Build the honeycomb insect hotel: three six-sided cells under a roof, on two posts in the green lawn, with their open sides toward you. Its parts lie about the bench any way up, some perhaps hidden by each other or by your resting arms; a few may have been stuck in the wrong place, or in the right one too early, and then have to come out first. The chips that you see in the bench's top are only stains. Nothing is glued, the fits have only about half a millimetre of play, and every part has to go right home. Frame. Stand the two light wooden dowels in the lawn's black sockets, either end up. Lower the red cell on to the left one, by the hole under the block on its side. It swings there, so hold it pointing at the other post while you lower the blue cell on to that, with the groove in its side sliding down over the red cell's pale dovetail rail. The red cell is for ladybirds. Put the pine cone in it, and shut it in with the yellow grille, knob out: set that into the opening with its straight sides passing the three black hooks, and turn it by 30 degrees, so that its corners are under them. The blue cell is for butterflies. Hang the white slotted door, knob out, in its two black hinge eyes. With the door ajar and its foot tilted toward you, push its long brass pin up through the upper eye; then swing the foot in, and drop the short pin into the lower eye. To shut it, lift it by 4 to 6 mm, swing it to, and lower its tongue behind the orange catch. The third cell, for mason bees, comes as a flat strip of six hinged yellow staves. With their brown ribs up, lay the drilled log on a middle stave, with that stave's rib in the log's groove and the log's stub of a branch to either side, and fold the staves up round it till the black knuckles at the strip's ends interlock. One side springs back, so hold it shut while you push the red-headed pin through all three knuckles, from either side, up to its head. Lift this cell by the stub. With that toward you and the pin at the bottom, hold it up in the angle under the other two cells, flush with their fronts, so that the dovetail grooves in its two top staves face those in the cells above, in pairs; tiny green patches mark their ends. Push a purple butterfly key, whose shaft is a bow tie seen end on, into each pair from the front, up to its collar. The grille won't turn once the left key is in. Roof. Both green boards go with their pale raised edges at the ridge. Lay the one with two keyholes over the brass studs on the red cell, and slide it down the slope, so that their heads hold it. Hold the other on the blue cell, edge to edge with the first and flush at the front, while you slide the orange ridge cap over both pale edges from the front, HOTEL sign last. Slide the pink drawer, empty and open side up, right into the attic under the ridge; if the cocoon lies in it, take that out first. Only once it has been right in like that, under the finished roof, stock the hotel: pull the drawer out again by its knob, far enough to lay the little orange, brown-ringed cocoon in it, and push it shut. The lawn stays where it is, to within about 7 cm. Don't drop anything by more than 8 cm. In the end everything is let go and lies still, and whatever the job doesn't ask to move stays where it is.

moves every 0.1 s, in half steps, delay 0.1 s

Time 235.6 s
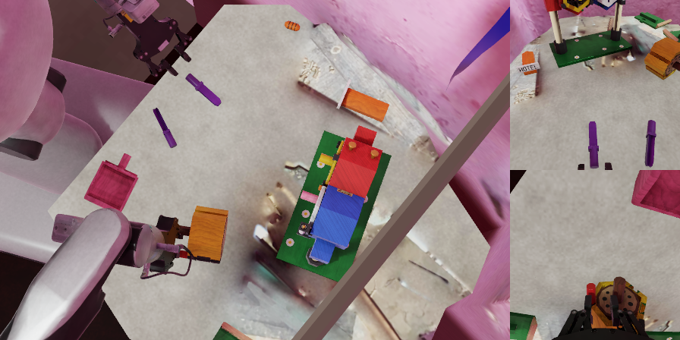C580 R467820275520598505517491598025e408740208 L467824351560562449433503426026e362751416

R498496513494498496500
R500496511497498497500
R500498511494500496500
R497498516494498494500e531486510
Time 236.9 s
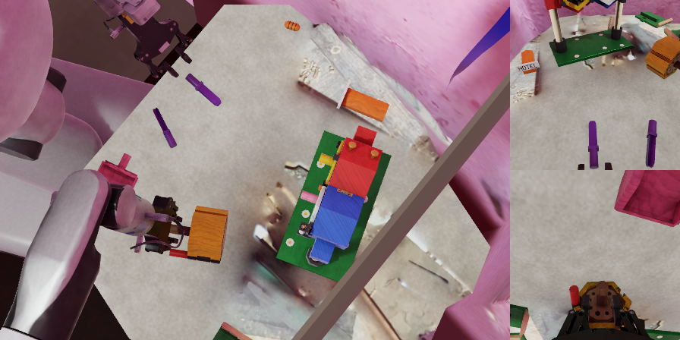C580 R467820280527596496517499599027e419737212 L468825350560562449433503425026e363753415

R503524503e527484511 L514522491
R503520503e527476510 L512518492499498498500
R508512497 L510514492
R504510499 L509512495e513512508
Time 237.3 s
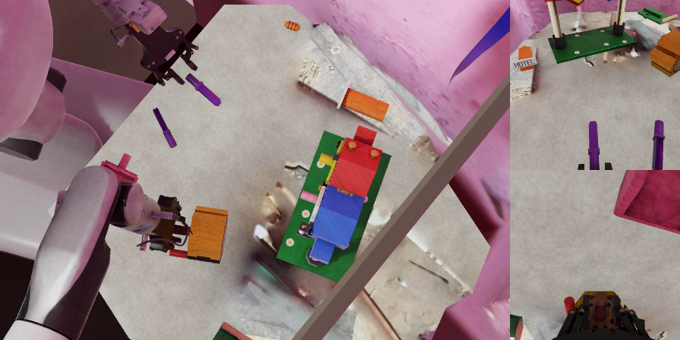C580 R467825281526597496517500599027e424736214 L470830349560561449434503425026e365757414

R502506499 L509510495e515514512
Re515478507 L508510493
Re520472508 L510510492
R506496498 L509506495
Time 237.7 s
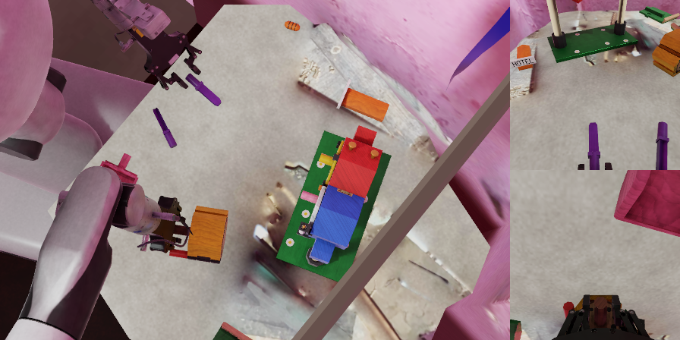C580 R467826281525597496517500599027e425734214 L471832347561561449434503425026e367760415

R503498501499498498472 L503504497
R501500502500500500472 L500504500
R498502501498500501483 L500504500
R498502501498500501486 L500504500
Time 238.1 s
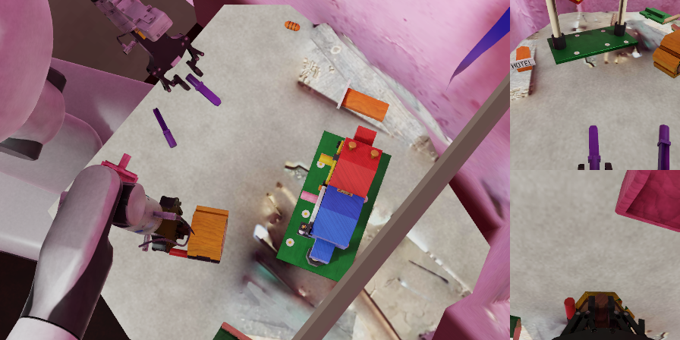C580 R468826281526596495517500599014e426732215 L472832347561561449434503425026e368761414

R498502501500500500486 L500504500
R498502501500500500486 L501504502
L499504503500500500474
L499504503500500500474
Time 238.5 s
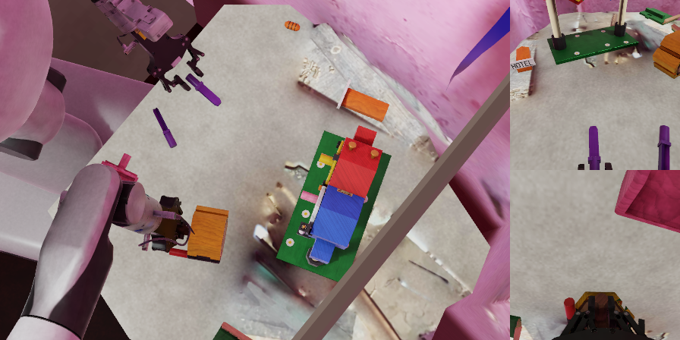C580 R468826281526596495517501599015e427732215 L472832347561561449434503425021e368761414

L501502502500500500486
L501502502500500500489
L501502502500500500489
L501502502500500500489
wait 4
R501478502504500501490 L504492499
R505454502506500500490 L510482499
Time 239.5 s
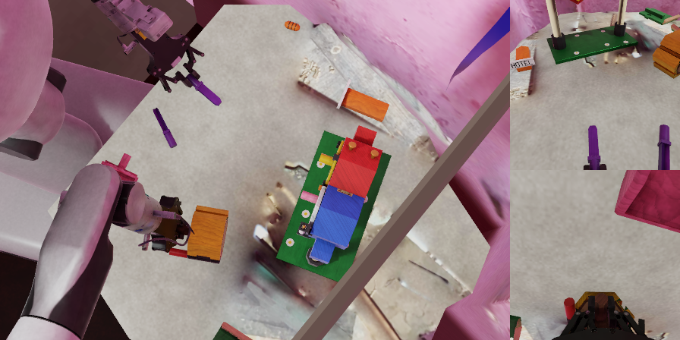C580 R468825281526597495517500599015e426732215 L472832347561561449434503425012e368761414

R524454508516502492490 L513472495
R533468514526504489490 L516466492
R534484513530504489490e455490476 L516466492
R539490514534504488490e454496478 L516466492
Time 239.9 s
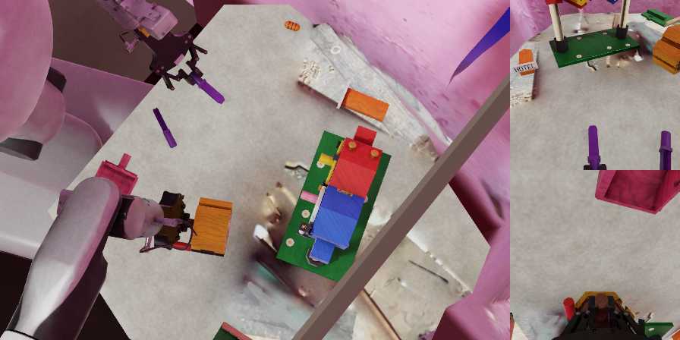C580 R471819284529595510517485597015e419729211 L474829347560562450434503425012e368761414

R539494509534506488490 L510476492
R538496510535508490490 L506486494
R536498513535506490490 L502492495
R536498513535506490490 L502492495
